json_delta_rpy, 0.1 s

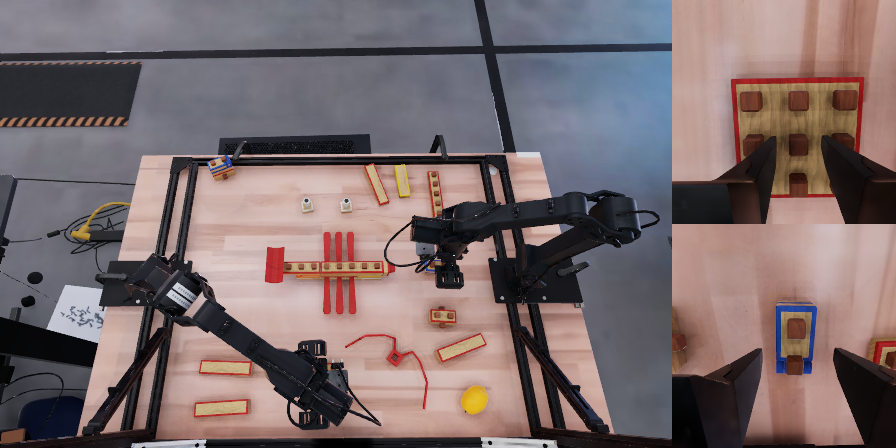R 36 -257 60, 0 -1 -100, 100 -6 0, 49. L -253 53 32, 1 -18 -98, -100 -5 0, 32. Camera -301 15 1024, 42 0 -91, -1 -100 0

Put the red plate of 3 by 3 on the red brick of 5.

{"left": {"position": {"x": 0.3, "y": 0.3, "z": -1.1}, "grip": 0.39}}
